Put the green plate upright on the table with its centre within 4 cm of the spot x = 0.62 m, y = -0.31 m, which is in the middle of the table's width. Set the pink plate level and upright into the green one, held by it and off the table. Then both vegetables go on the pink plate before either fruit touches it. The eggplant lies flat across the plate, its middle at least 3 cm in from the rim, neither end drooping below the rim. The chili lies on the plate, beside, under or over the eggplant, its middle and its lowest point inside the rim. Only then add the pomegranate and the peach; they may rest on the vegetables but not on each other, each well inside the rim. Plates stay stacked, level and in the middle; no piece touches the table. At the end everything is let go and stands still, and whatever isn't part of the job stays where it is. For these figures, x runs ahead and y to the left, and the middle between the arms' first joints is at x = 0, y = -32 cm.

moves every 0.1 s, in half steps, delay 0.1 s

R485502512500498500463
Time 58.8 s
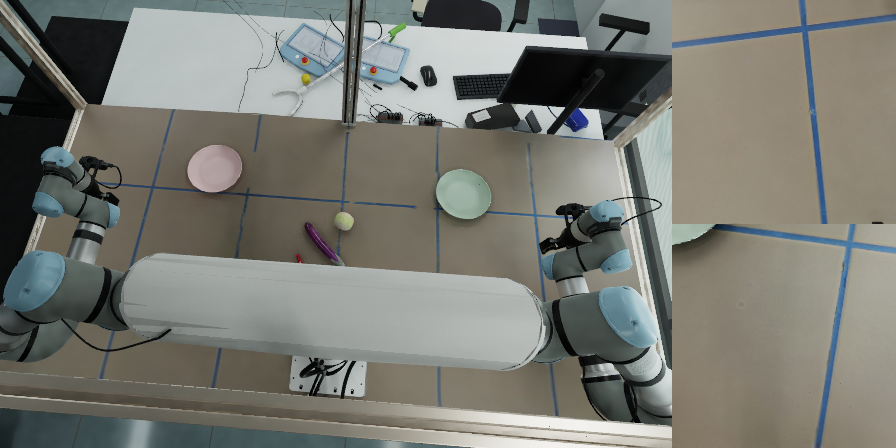C568 R688855371499600497600501507087 L294855407498600497598502483088

R469506524500496500463
R437510548500492500463
R411516567500488500490
R382520589500484500473
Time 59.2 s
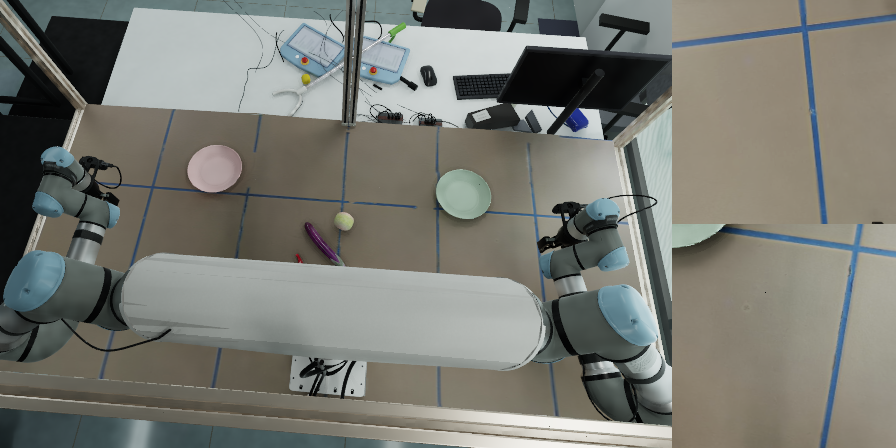C568 R685856373499600497600501509069 L294855407498600497598502483088

R360524605500482500488
R345528615500480500500
R335528622502478500500
R332530625502478500500
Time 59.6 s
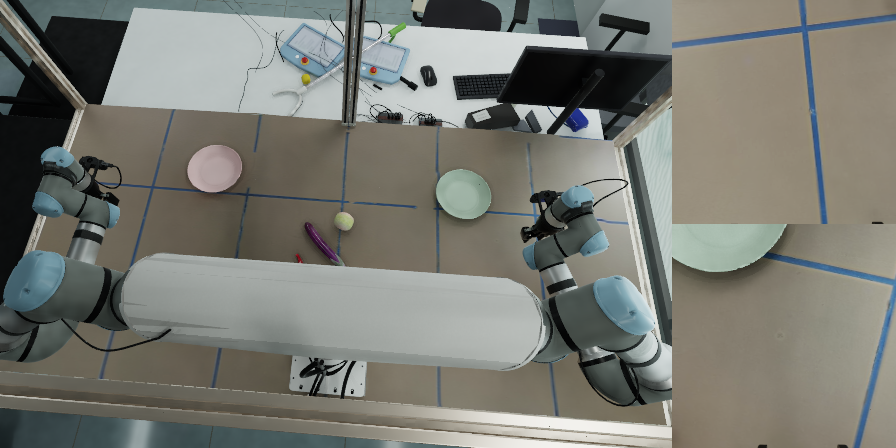C568 R670859385499600497599501516050 L294855407498600497598502483088

R330530627500478500500
R339528618500480500500
R348526611500480500500
R374522592500484500500
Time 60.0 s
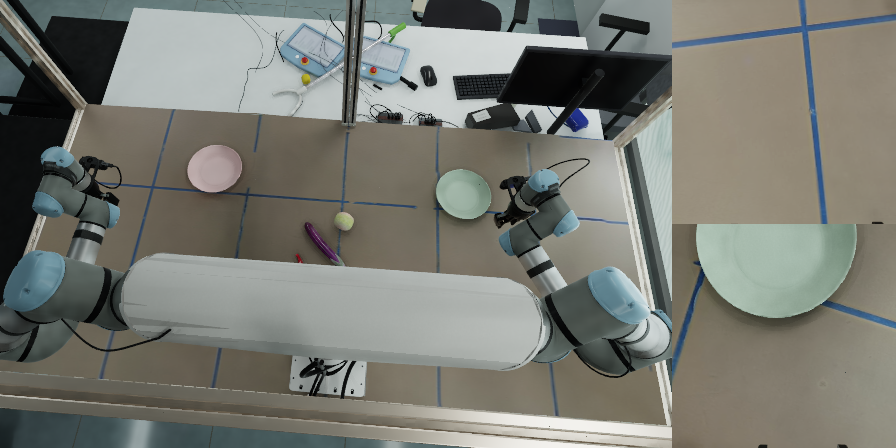C568 R650862400500600497597501525049 L294855407498600497598502483088

R396518575500486500500
R430512551500492500500
R455508532
R476504517
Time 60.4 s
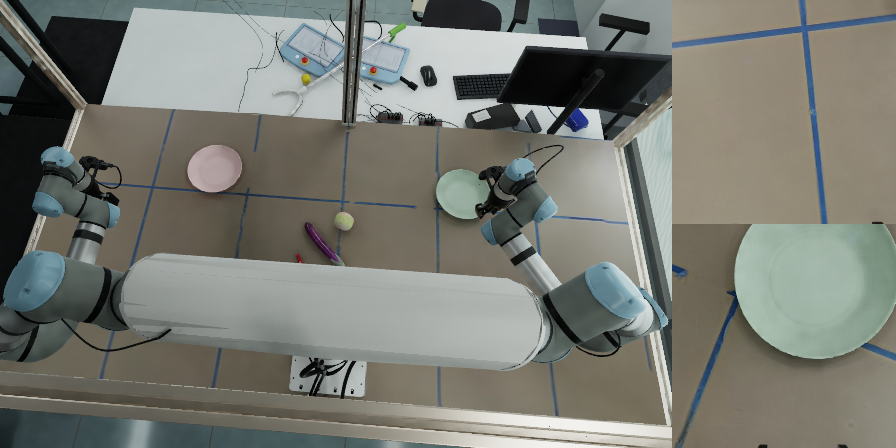C568 R637864409500600498595501531049 L294855407498600497598502483088

R489502507
R494502503
hold
hold
